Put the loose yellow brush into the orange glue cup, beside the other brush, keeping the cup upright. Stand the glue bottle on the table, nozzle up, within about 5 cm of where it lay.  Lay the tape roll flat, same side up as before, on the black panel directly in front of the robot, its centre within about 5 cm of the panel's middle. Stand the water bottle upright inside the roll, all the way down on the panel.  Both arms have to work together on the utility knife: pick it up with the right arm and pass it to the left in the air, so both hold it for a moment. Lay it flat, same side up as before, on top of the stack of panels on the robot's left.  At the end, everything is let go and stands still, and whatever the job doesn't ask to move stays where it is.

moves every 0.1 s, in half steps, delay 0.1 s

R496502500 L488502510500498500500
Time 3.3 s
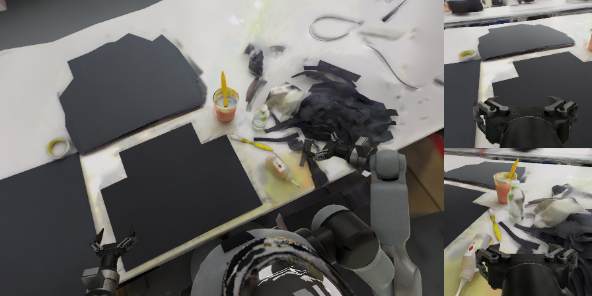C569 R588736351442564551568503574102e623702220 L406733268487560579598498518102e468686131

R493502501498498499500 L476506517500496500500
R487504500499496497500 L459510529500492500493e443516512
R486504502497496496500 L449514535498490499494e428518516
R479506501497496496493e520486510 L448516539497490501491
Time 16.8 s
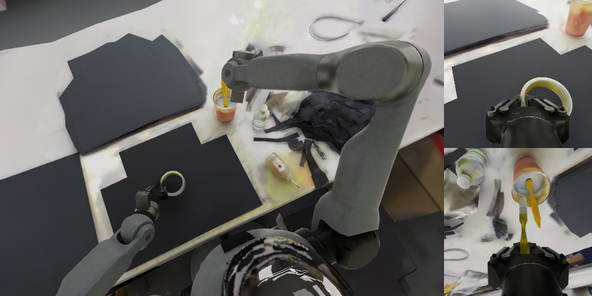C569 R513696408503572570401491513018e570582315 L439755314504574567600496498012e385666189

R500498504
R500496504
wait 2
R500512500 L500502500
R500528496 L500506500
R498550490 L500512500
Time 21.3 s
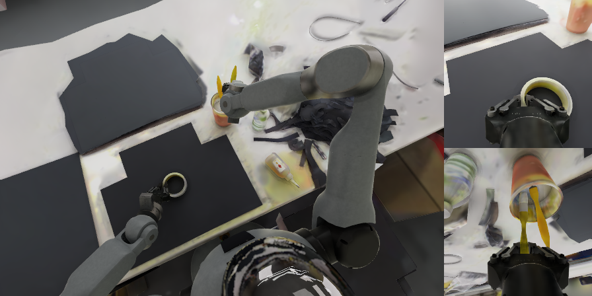C569 R508715406497561580401487506018e568598327 L439762314504574567600496498012e385669191

R501482471529484501490
R501488471531484500490e585580539
R502500468530484499490e647648558
R507504468530488506490e658676550
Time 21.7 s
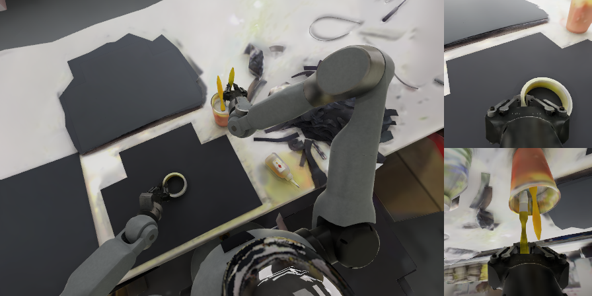C569 R507712402488544589401490491018e575605330 L439762314504574567600496498012e385669191

R504512473523490507490e609648531
R508524479515496505490e567610517
R511528487
R498518495
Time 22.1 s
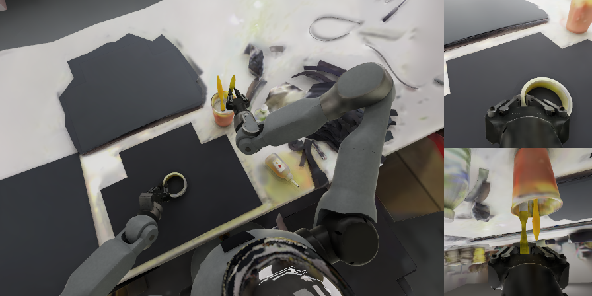C569 R507715398482533593402489485018e591627335 L439762314504574567600496498012e385669191

R497510501e520538501
R499512502e527546500
R504514500
R502510501
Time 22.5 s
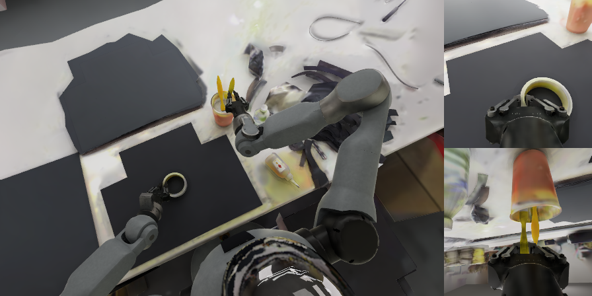C569 R507717398482533593402489485018e594633336 L439762314504574567600496498012e385669191

R499508502e521536497
R499508502e527546495
R506514501
R502506501
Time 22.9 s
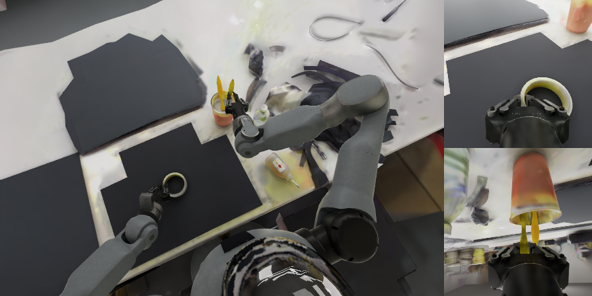C569 R507719398482533593402489485018e596638335 L439762314504574567600496498012e385669191

hold
R501496503e507506499
R501498503e508506497
hold
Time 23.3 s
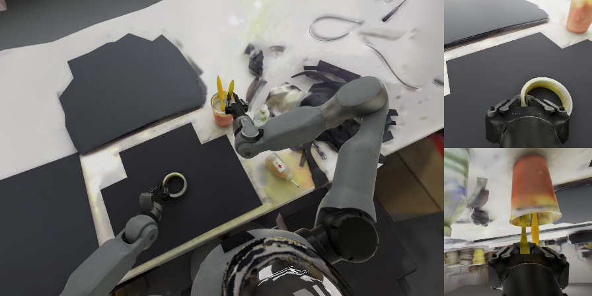C569 R507719398482533593402488485018e597640335 L439762314504574567600496498012e385669191

hold
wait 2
R499506502
R498516499
R498512499500500500539 L500500500500500500515
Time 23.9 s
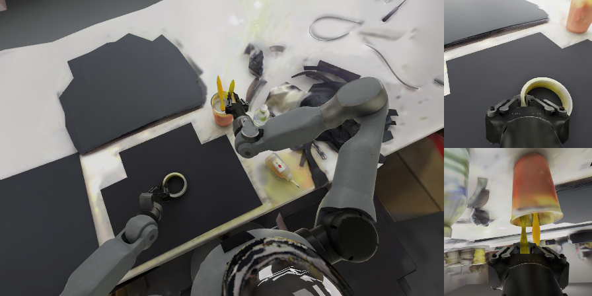C569 R507720398483532593402488486018e597641335 L439762314504574567600496498012e385669191

R499506497500500500539e508514497 L500500500500500500515
R501502498500500500534e511512496 L500500500500500500513
R503504499498500499515
hold
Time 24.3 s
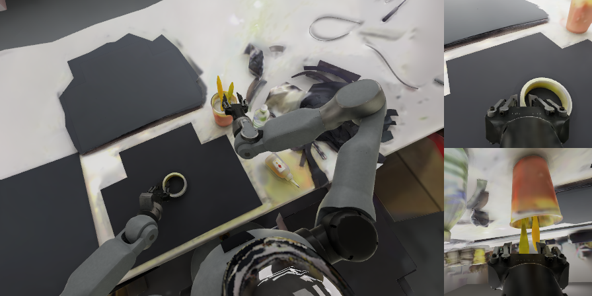C569 R507721398483532593402489486055e597643335 L439762314504574567600496498025e385669191

hold
hold
hold
R503494486500500500506 L501488498
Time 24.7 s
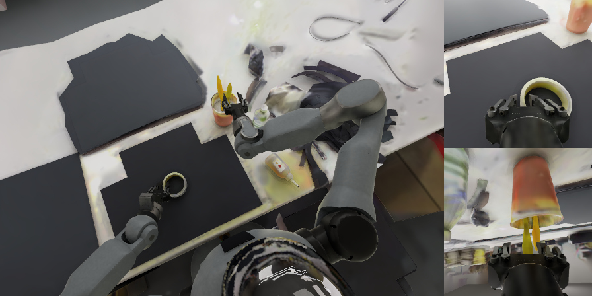C569 R507721398483532593402489486055e597642335 L439762314504574567600496498025e385669191

R505486471500500500506 L499478497
R508476453499498502513 L501456498
R511470441500498500510e527502491 L503444499
R523482435498494499509e545508482 L516446517502500501505
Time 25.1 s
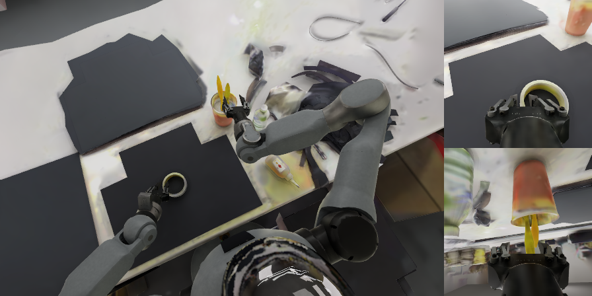C569 R509716390483532593402489485067e601642333 L439755313504574567600496498025e385668191

R529498436496490500500 L527460531500500500505
R544514441496488498500 L539472543
R547520445495484497500 L540480546503502499500
R551526445493484497500 L540492546503504499500
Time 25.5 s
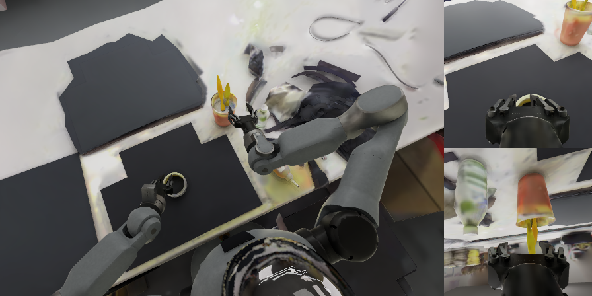C569 R515718379474534590403489477070e613642327 L446749321505574567600496497030e386673197

R553522446495486497500 L536498544502506501500
R551524445495486497506 L536500544502506501500
R551524445495486497506 L536502544504506502500
R552524448495486496506 L537504543504508500500
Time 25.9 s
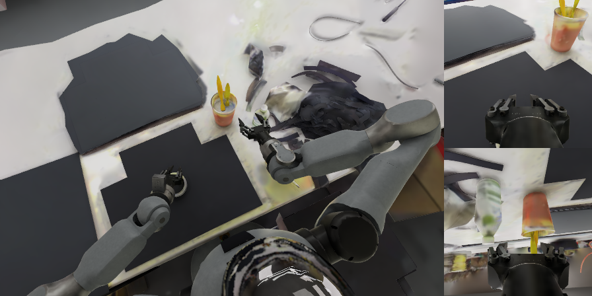C569 R525722368465537586407489466075e630642313 L455749330508572569600496493030e388680206

R552524448495486496500 L538506541503508499500
R554522448495488497500 L536506540502508501500
R554522448495488497500 L538506541502510501500e508506553
R554522448495488497505 L537508543503510499505e507500554
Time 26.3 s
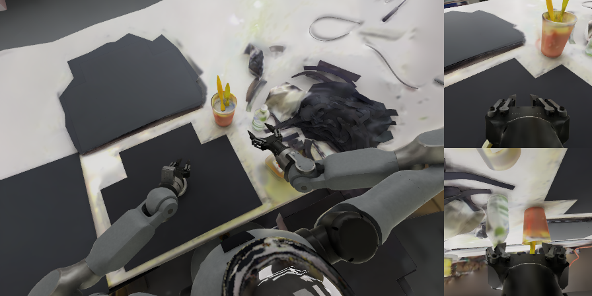C569 R534726357456540580411491455077e645644291 L464750337513571569599495486030e391685215

R554522448495490497505 L536506544504508500505
R554520448495492497506 L537506543504508502505
R553518450495492497500 L540506542503508499500
R553516450495490496505 L537506543503508499500
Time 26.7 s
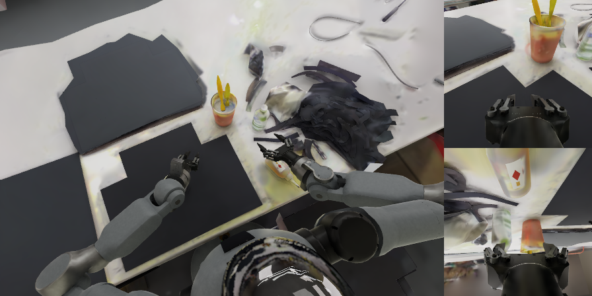C569 R543730346450544574415491448083e653645261 L473751346518569570598495479035e394687225

R553518450495490493500e499494360 L537508543502508501500e513494555
R556520449495492493505e490496364 L537506543504508502500e512490557
R556516454496496494500 L536504544504508502500
R554518448494496490505 L538510541502508501500
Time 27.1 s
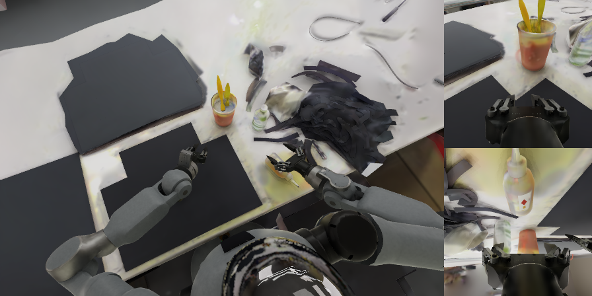C569 R552733335446549569419492442088e652643236 L482752354523567570596495473035e397687235

R550516447494494490500e472476402 L537506543503508499500
R549512446494494490506e466482397 L534510543503508499500
R551510449494500490505 L531512546504506502500e522492551
R548512448495498488507 L527516549502504501505e524490552
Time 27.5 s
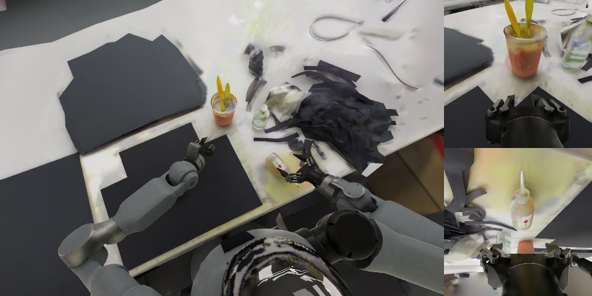C569 R562737323447556564421495439094e647638219 L491754363527565570594496467035e402689244

R540512450494498490505e463480429 L521516544502504501505
R528508465495498493500e463504429 L509514531
R516514486498500495500 L507514526
R508522493498500495500 L509514527
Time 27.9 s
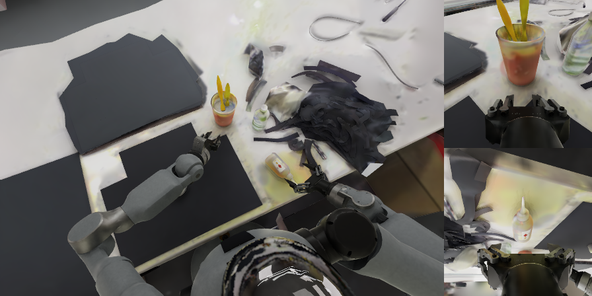C569 R568739316449560561422497438098e641636208 L495756369529565570594496465040e406688251

R507528490496500494500e488536474 L507512528e513490528
R506524492e479546461 L502512523e508486524
R503512499 L500504513
R499510502 L501506507
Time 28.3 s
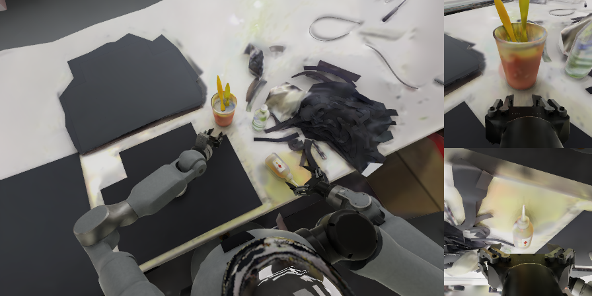C569 R569743314451563560422498438098e639641204 L497758373529565570594496465040e409687255

R496510505e490536484 L500504509
R497510507e486542482 L502504510
R496508509 L500502509
R495510506 L501502507e501488512
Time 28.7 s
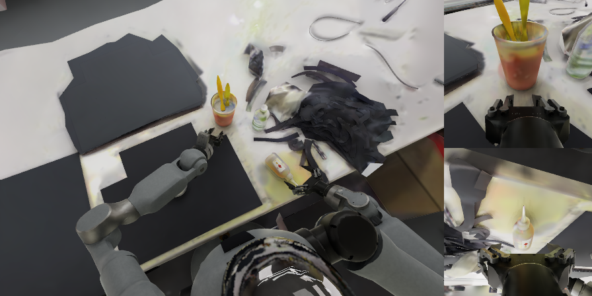C569 R568745316451563560422498438098e638646202 L497759375529565570594496465040e410687256

R495510506 L500502509e500486513
R497508505e498522499 L498502508
R499506502e495516496 L498502504
hold
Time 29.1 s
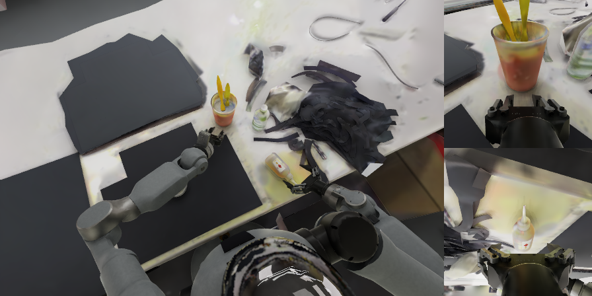C569 R567746317451563560422498438098e638649202 L497760376529565570594496465040e411686258

hold
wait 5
R496506505 L499502515
R493512510 L502504528
R484520519500498500500 L501504534
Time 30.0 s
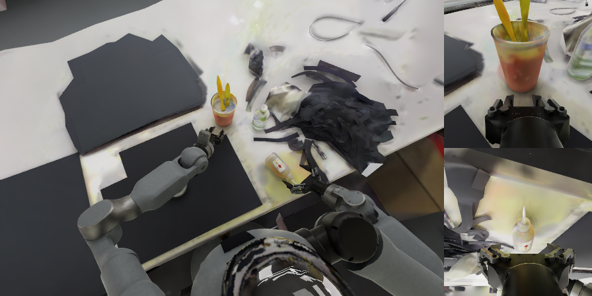C569 R567747317451563560422498438098e639652204 L498760378529565570594496465040e412686259

R480528523 L499504533
R475530528500498500494 L501502530
R479528525500498500494e521536548 L503500521
R484520519500500500495e518520540 L502500514
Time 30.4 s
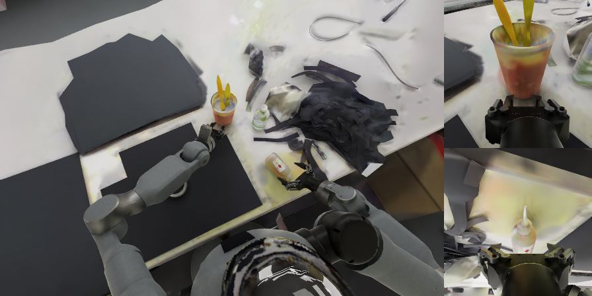C569 R563753322451563560422499437094e641659210 L499761383529565570594496465040e415686263

R487518514500500500494 L503500512
R485516513500500500495 L503500512
R488514512 L503498512
R490510511 L502498510
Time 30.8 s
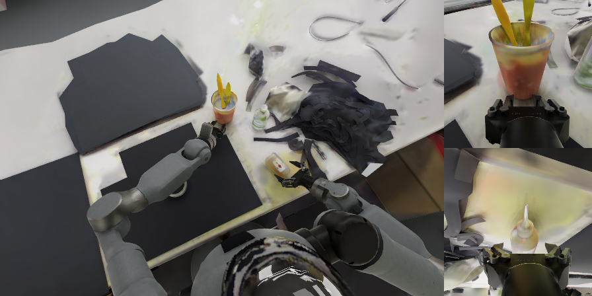C569 R560756325451563560422499437089e643663215 L500761386528565570594496466040e417686264

R494508508 L501498507
R497504505
R496504505e507498517 L502500505
R495506506e508500520 L503500508e504490511
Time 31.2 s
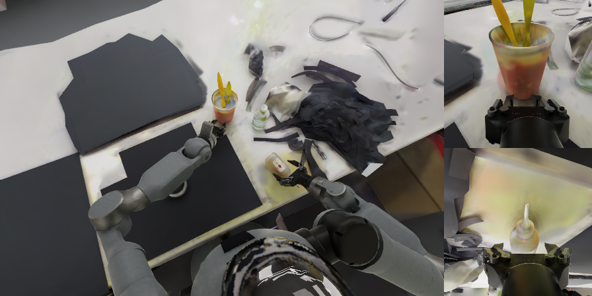C569 R560758326451563560422499437089e644665217 L500761387528565570594496466040e418686265

R493506505 L505500509e504488511
R495506506 L505498509
R496504505500498500460 L502500505
R498502504500498500460
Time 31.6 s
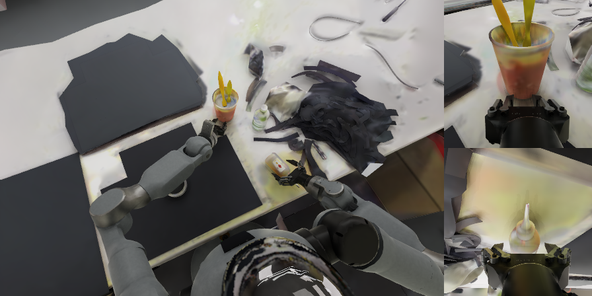C569 R558759327451563560422499437080e645666219 L501761388528565570594496466040e418684267

R500500500500500500460
R500500500500500500460
R500500500499500502460
R500500500499500502460
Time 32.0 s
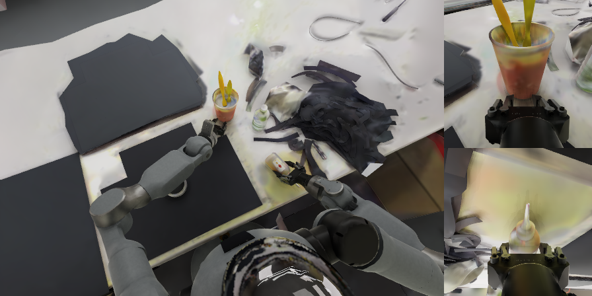C569 R558759327450563559423499437062e645666220 L501761388528565570594496466040e418684267

hold
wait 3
R500490500495506502490 L496496494
R500480500488512505490 L495494488
R499464502482520509490 L489488477500502500500
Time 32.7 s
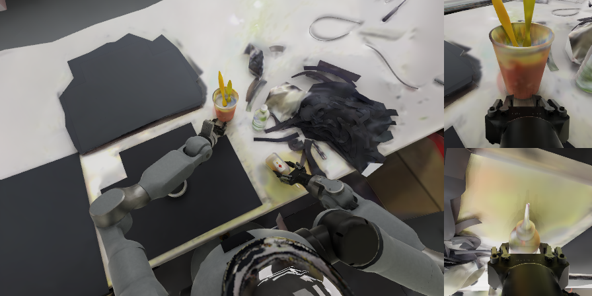C569 R559759326452566558420494440062e644667219 L500760387528565571594496466040e417684266

R497452505480524513490 L486484469
R494446508480526513490 L484482463500504500500
R496450509480526513490 L488480461
R495454511480526515490e504504511 L488478461498508499500
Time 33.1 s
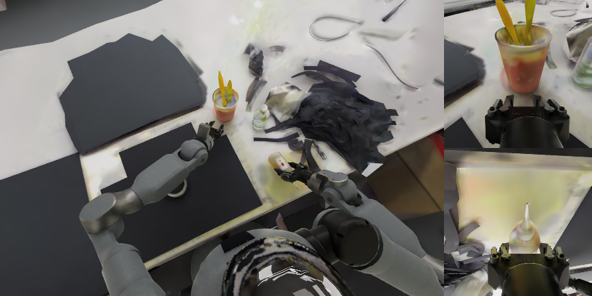C569 R559751325456572554412477459062e642669215 L497757381529565570593496464040e411682262

R497460510480526515490e513496524 L489476459498510499500
R500470504480524510490 L485474462500510500500
R498474504479524512490 L489478459500512500500
R498476508480526513490e511502528 L491476460500514500500
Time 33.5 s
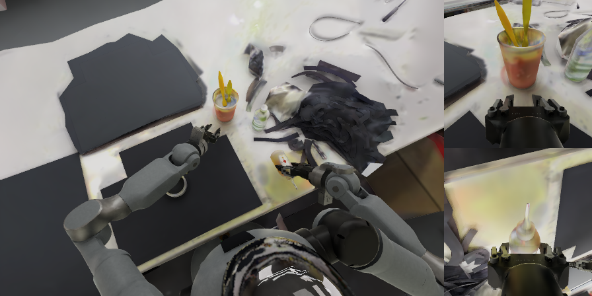C569 R559746325459578548409463482062e642672218 L494752374535565568590496458040e404678256

R500482509480526513490e526478542 L488476461500514500500
R504490502477524511490 L488476461500514500500
R504492502477526511490 L489476459499514502500
R505492507479526512490e526470544 L489476459499514502500
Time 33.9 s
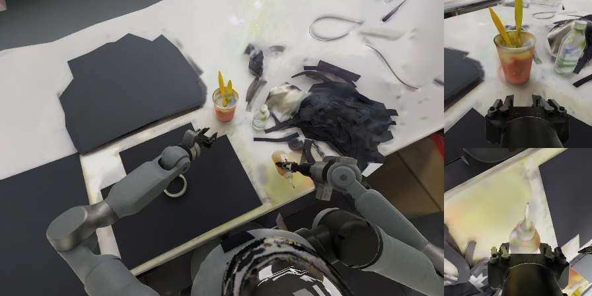C569 R559744325461582542412454508062e645671224 L491748367541565564586496449040e398673251

R502492505479526512490e529460545 L490474462500514500500
R511498501476524508490 L486478460500514500500e472462475
R506496501477524511490 L486476460500514500500e474460476
R505494507479526512490 L488476461500514500500
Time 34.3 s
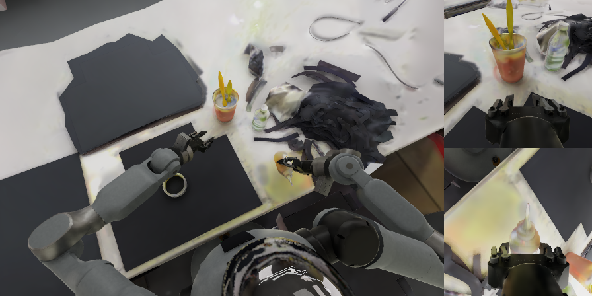C569 R560744325460585534420450533062e648667231 L489743359547565560581496441040e392666246

R504492506478528514490 L488476461500514500500
R504492506479526512490 L487476463500514500500
R505494504477526511490e506496521 L487474463500514500500
R505494504476526513490 L487476463500514500500
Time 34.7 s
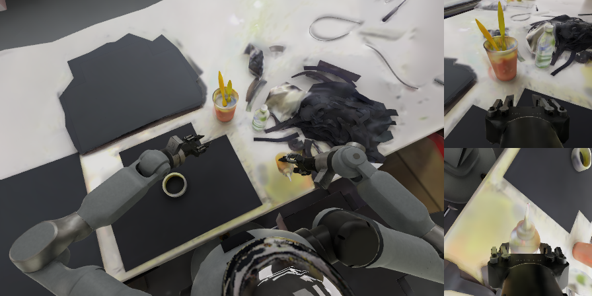C569 R560743325458587526434451556062e649668234 L486738352553565555574496433040e388661240

R507496503476526513490 L487476463500514500500
R506496505477526511490 L487476463500514500500
R505494504477526511490 L487474463500514500500
R503494504478526514490 L487476463500512500500
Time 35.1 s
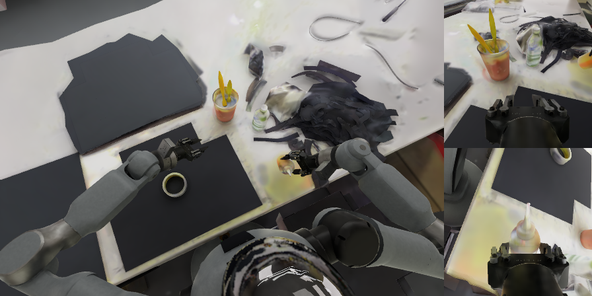C569 R561742325454587518451458576062e649668237 L484733345558565549567496426040e385656235

R505494504476528513490 L487476463500512500500
R505496503476528513490 L488476461500514500500
R505494504477526511490 L485476462500514500500
R504496502476526513490 L484476463500514500500
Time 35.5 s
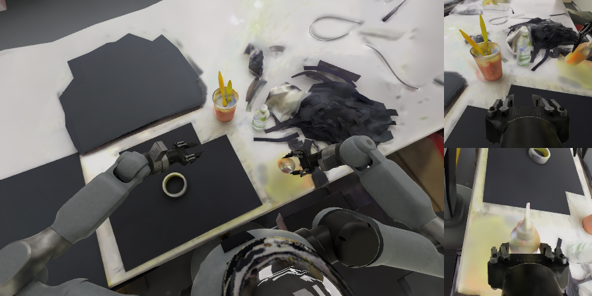C569 R562742325449585512471470591062e649669237 L481728337563565543560496420040e383652229

R504494502476526513490 L487476463500514500500
R504496500476528513490 L486476464500512500500
R503496499476528513490 L487476463500512500500
R503498499476526513490 L487476463500514500500
